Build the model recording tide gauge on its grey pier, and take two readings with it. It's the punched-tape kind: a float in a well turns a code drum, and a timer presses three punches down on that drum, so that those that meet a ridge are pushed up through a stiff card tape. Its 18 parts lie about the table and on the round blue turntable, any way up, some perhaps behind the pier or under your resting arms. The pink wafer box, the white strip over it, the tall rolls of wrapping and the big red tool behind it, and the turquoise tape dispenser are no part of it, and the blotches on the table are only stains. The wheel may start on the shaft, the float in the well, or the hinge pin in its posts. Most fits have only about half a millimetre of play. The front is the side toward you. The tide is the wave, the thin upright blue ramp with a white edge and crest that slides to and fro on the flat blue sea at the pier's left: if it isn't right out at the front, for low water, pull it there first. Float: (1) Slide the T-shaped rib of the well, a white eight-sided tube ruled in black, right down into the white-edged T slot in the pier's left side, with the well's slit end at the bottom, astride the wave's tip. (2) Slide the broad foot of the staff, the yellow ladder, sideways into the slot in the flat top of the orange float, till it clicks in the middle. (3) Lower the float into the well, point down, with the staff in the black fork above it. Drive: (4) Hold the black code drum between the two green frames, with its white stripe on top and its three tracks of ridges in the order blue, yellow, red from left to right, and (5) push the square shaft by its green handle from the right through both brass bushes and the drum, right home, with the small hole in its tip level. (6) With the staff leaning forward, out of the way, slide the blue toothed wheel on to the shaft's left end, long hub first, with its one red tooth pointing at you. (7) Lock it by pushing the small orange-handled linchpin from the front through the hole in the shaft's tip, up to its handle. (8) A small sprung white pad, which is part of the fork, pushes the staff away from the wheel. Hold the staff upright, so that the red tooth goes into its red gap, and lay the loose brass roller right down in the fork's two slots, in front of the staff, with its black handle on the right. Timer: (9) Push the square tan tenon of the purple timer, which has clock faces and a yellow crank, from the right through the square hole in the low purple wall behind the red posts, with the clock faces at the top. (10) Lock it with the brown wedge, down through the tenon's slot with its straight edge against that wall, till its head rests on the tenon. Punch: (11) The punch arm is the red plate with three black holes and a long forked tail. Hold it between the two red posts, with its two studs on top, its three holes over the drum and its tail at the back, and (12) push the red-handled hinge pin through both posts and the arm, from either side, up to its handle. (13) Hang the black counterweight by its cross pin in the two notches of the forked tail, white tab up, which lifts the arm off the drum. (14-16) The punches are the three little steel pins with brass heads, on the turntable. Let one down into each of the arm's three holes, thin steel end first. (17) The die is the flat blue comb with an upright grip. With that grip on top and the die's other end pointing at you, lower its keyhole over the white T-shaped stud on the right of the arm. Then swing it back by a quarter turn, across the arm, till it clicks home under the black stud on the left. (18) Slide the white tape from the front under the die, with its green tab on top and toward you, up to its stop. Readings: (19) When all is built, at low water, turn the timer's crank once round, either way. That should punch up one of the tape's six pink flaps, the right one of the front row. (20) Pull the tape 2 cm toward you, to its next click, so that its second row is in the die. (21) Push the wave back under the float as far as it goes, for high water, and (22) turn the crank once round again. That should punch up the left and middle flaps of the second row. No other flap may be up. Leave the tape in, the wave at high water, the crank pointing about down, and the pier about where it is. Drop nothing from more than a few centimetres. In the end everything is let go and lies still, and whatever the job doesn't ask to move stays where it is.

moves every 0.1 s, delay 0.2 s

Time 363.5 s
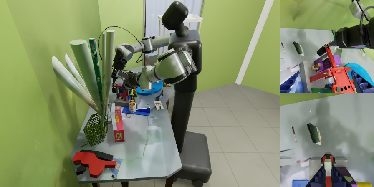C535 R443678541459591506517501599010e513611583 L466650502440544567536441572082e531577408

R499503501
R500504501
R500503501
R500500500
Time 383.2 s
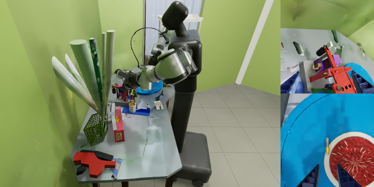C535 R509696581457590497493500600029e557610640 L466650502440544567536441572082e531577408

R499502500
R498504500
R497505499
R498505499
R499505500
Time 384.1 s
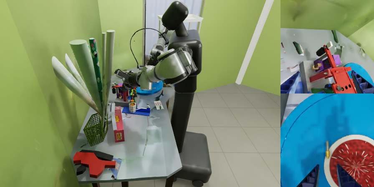C535 R507699580457590497493500600029e556612639 L466650502440544567536441572082e531577408

R499505500
R499505500
R499506500
R500505500
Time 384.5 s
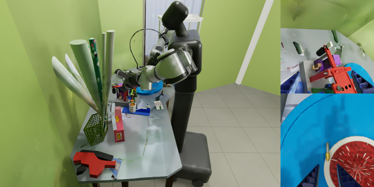C535 R506700580457590497493500600029e556613639 L466650502440544567536441572082e531577408

R500505500
R499505499
R499506500
R499506500
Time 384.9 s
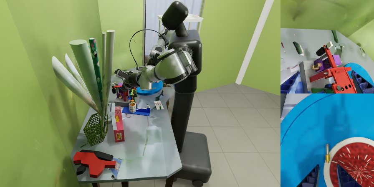C535 R505702580457590497493500600029e556614639 L466650502440544567536441572082e531577408

R499506500
R499505499
R499505500
R499505500
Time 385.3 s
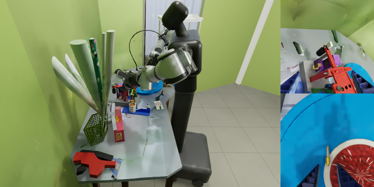C535 R504703580457590497493500600029e555615638 L466650502440544567536441572082e531577408

R499506500
R500505500
R500505500
R499506500
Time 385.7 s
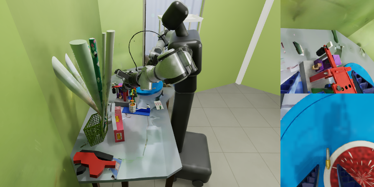C535 R504705580457590497493500600029e555616638 L466650502440544567536441572082e531577408

R500505500
R501503500
R501503500
R501503500
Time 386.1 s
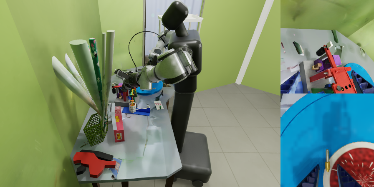C535 R503706580457590497493500600029e555616637 L466650502440544567536441572082e531577408

R501503500
R501502500
hold
hold
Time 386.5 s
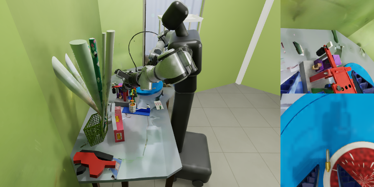C535 R503707580457590497493500600029e555617637 L466650502440544567536441572082e531577408

hold
R501501500501500500471
R500501500501500500471
R500500499500500500485
R500500500500500500494
